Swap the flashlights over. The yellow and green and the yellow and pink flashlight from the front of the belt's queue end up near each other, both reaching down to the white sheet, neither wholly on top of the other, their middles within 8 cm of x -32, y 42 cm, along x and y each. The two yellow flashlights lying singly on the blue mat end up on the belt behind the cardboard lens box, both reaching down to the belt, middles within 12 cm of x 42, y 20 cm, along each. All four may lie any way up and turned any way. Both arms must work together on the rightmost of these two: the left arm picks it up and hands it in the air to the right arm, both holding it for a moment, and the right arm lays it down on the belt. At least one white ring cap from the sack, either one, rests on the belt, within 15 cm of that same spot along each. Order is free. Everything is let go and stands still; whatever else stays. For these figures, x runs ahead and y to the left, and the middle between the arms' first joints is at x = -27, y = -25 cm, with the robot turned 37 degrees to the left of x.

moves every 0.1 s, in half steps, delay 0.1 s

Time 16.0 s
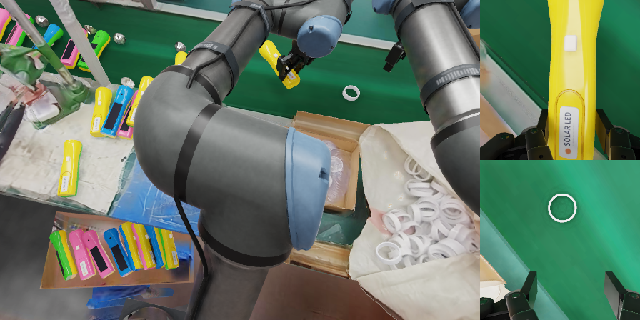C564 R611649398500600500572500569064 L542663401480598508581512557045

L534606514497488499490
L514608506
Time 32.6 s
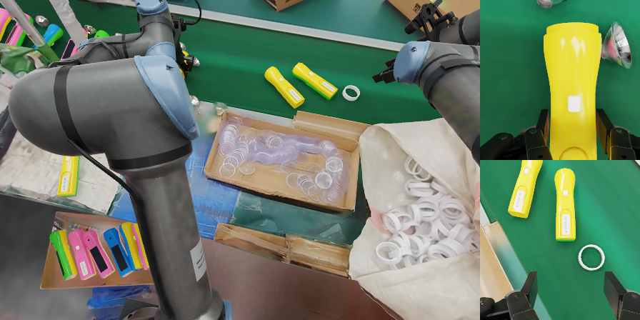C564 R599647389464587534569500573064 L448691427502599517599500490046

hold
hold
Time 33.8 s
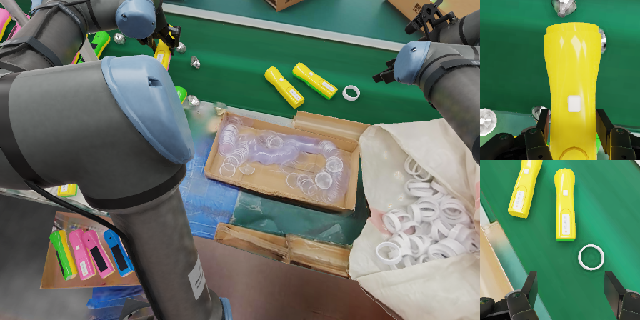C564 R599647389464587534569500573064 L441654413501599517600500493046

L428494367500492500490
L428494367502492499490
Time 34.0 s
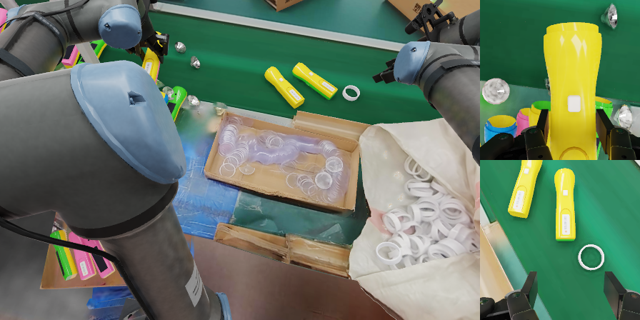C564 R599647389464587534569500573064 L435654401501599517600500495046

L428494367502492499490
L428496367502490499490
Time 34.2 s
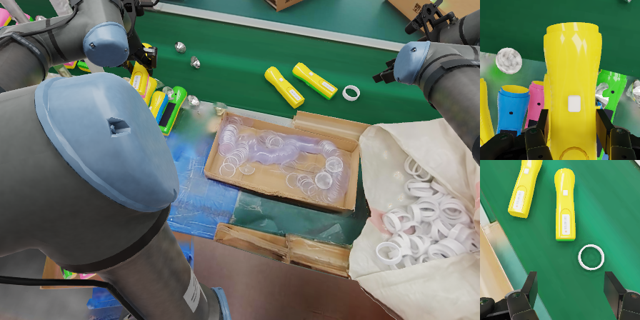C564 R599647389464587534569500573064 L428654389501599517600500498046

L431496369500490500490
L429494369500490500490
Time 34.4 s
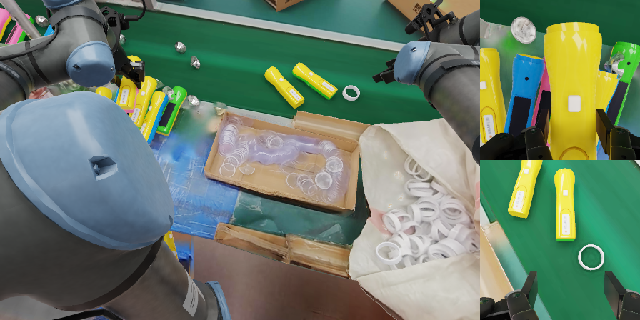C564 R599647389464587534569500573064 L422654377500599517600500501046

L431494369500492500490
L428496367503492501490
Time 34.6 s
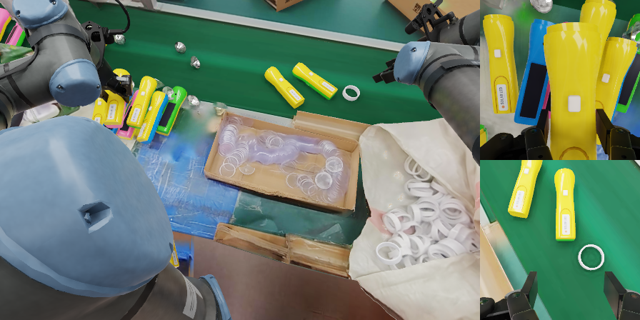C564 R599647389464587534569500573064 L416653365500599517600500504046

L431500369501492502490
L432502371501492502490
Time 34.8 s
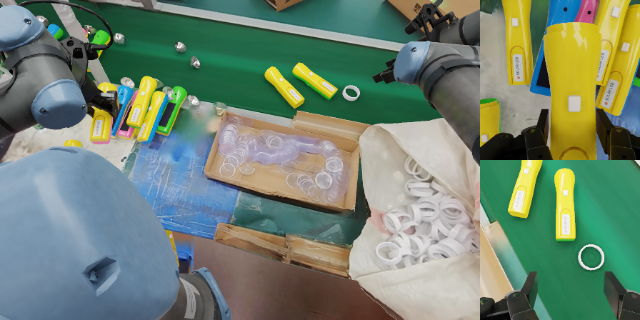C564 R599647389464587534569500573064 L409654352499599517600500507046

L437520381500492500490
L442538390502492499490
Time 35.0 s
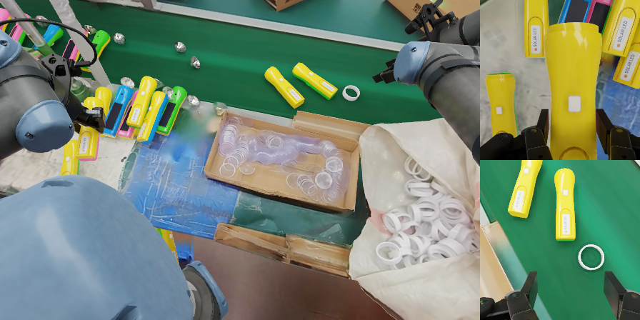C564 R599647389464587534569500573064 L403655341498599517600500509046

L459570423
L471586448
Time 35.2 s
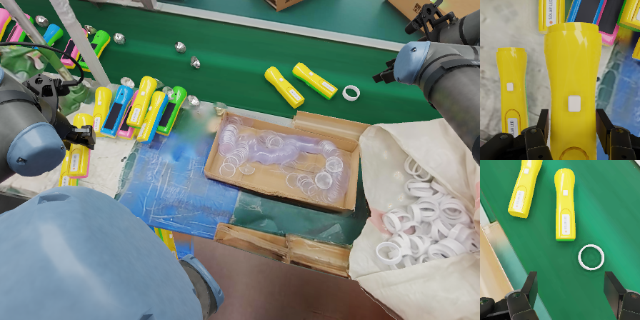C564 R599647389464587534569500573064 L399660332498598517599500511046

L490602480
L495604491
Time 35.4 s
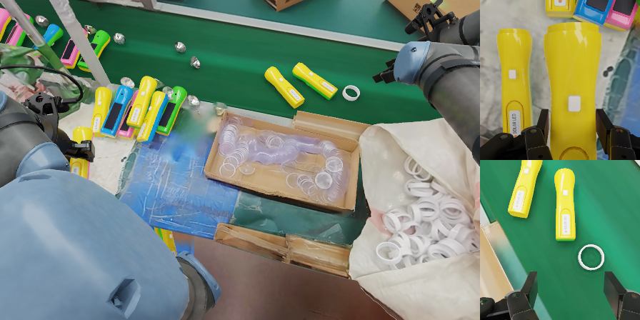C564 R599647389464587534569500573064 L397669330498598517599500511046

L500590500
L500574500
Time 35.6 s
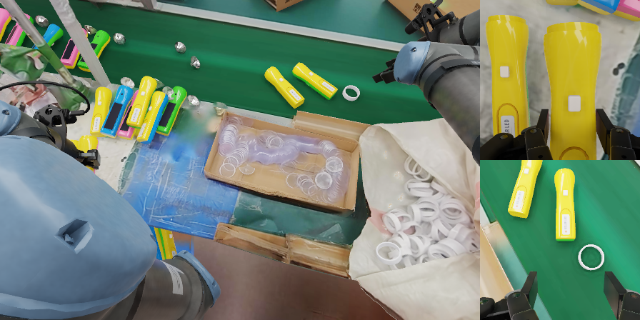C564 R599647389464587534569500573064 L397679330498598517599500511046

L500552500
L500544500
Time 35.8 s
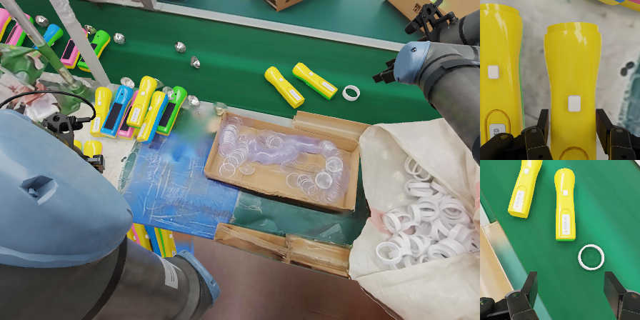C564 R599647389464587534569500573064 L397684330498598517599500511046

L500522500
L500510500
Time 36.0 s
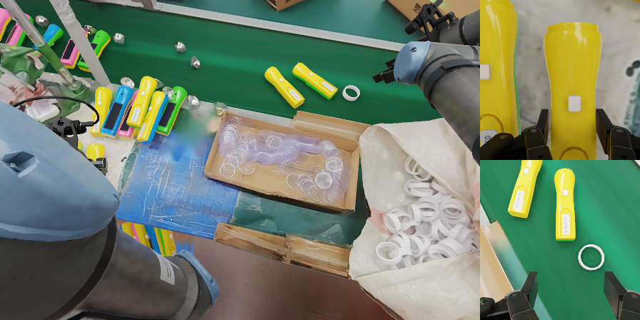C564 R599647389464587534569500573064 L397687330498598517599500511046

hold
hold
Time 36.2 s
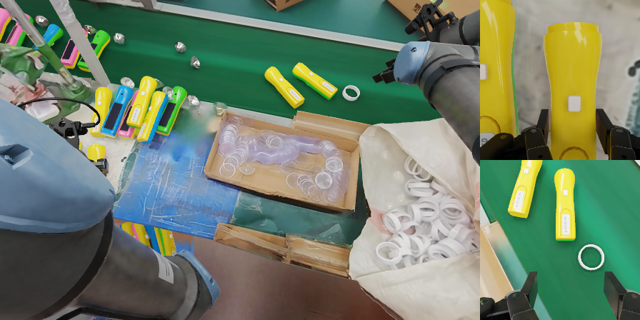C564 R599647389464587534569500573064 L397687330498598517599500511046

L498496501500500500514
L500496500500500500512
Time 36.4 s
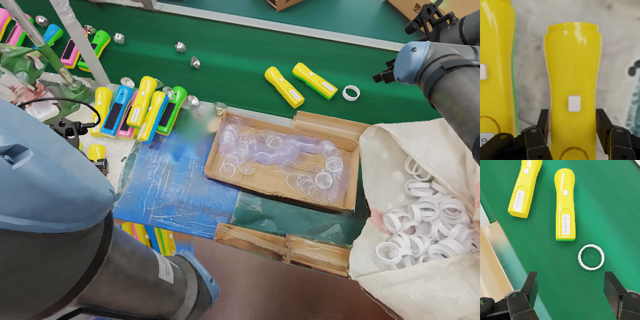C564 R599647389464587534569500573064 L397687330498598517599500511046

L500496500500500500512
L498496501500500500507
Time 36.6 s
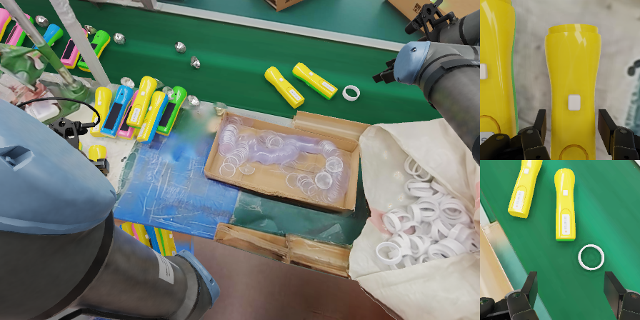C564 R599647389464587534569500573064 L397687330498598517599500511059

L498480501
L500464500
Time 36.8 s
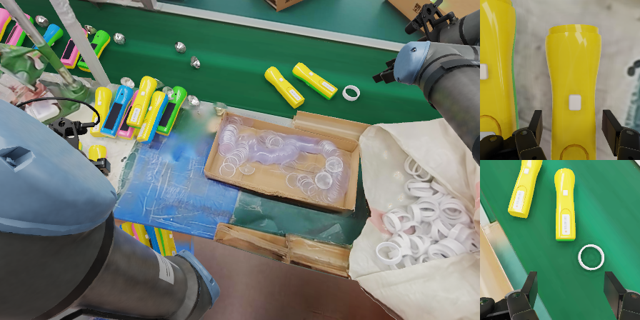C564 R599647389464587534569500573064 L397686330498599517599500511058

L501440497
L500428494
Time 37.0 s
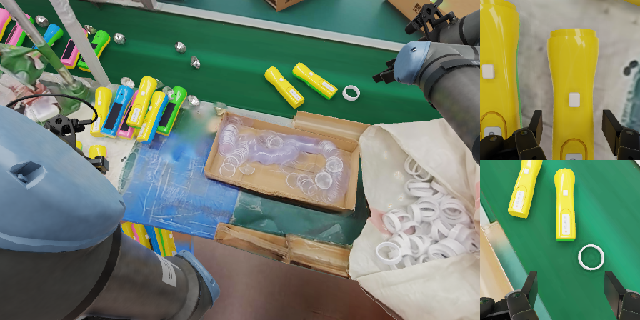C564 R599647389464587534569500573064 L398681329498599517599500511058

L500404485
L502390479
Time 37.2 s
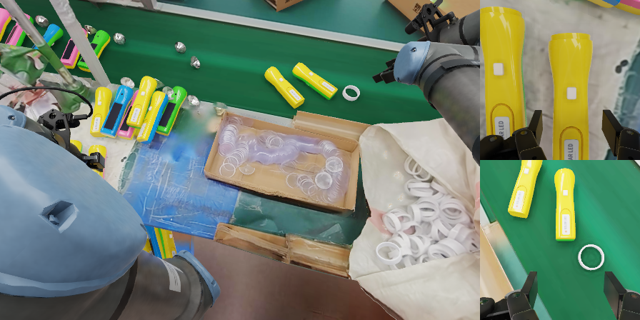C564 R599647389464587534569500573064 L397674328498599517599500511058

L503390476
L502400479
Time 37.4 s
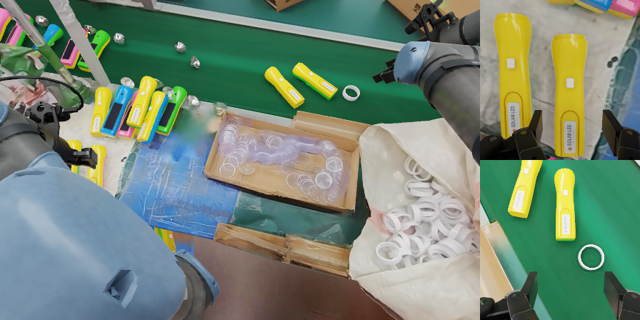C564 R599647389464587534569500573064 L398663326498599517599500511058

L501428483
L501444489
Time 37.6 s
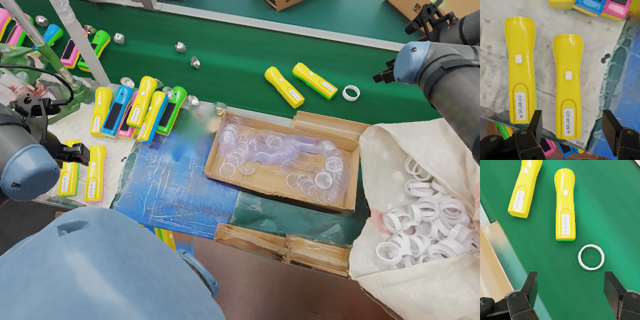C564 R599647389464587534569500573064 L398655324498598517599500511058

L500474494
L499486498
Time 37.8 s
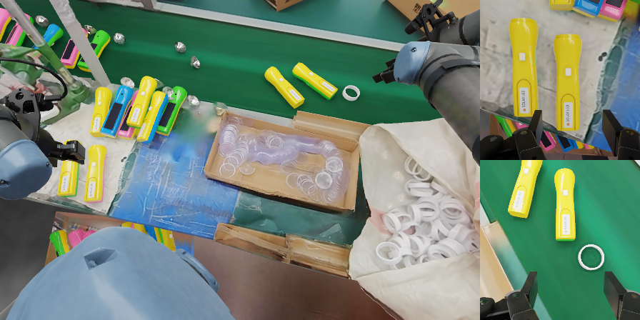C564 R599647389464587534569500573064 L398652324498598517599500511058

hold
hold
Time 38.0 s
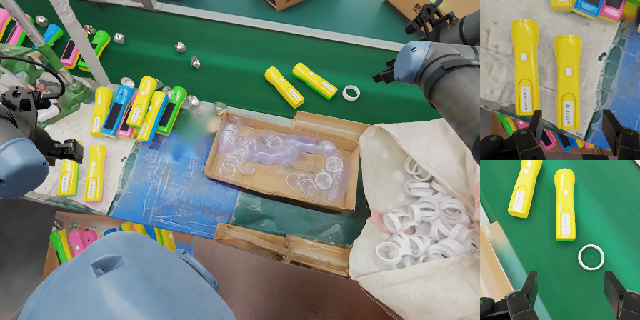C564 R599647389464587534569500573064 L398652324498598517599500511058

hold
hold
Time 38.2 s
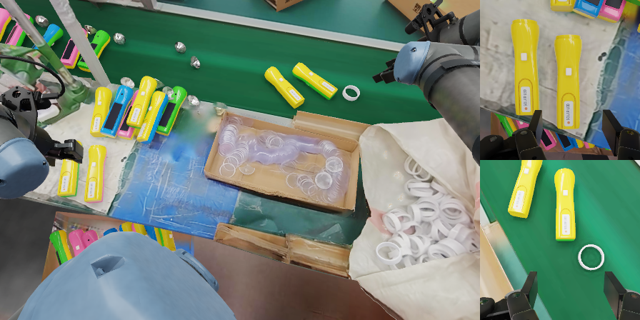C564 R599647389464587534569500573064 L398652324498598517599500511058

hold
hold
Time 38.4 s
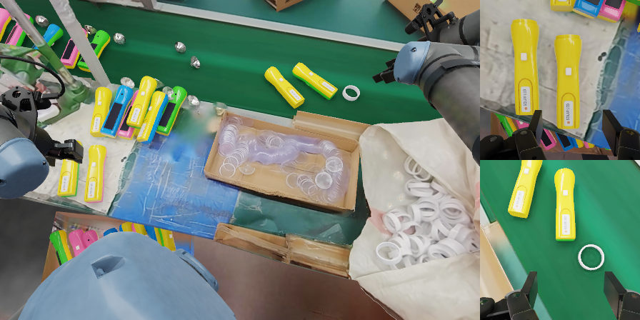C564 R599647389464587534569500573064 L398652324498599517599500511058

hold
hold
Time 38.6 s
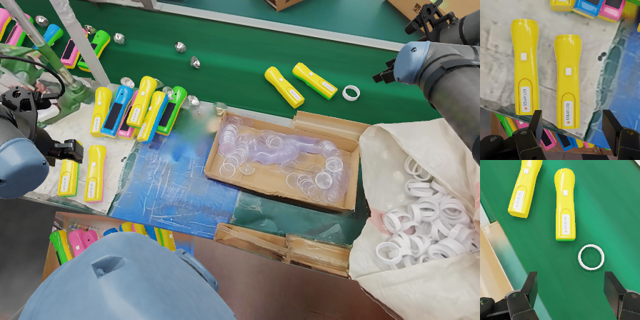C564 R599647389464587534569500573064 L398652324498599517599500511058

hold
hold
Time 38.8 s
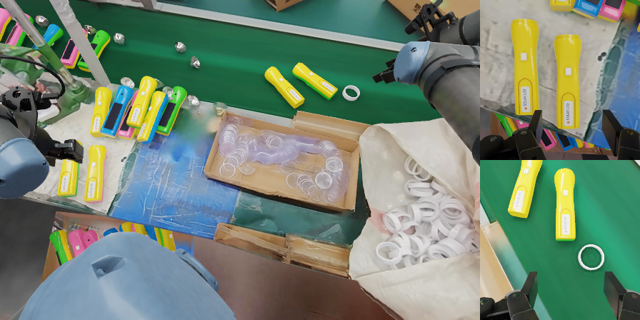C564 R599647389464587534569500573064 L398652324498599517599500511058

hold
hold
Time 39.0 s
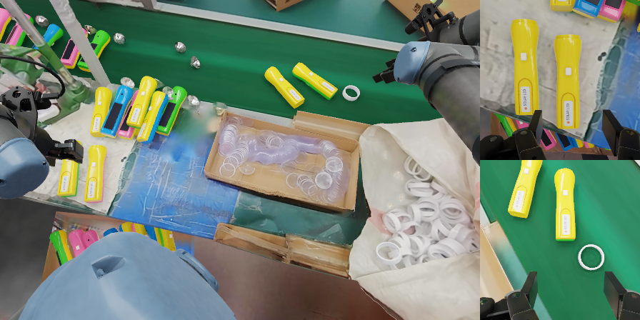C564 R599647389464587534569500573064 L398652324498599517599500511058

done
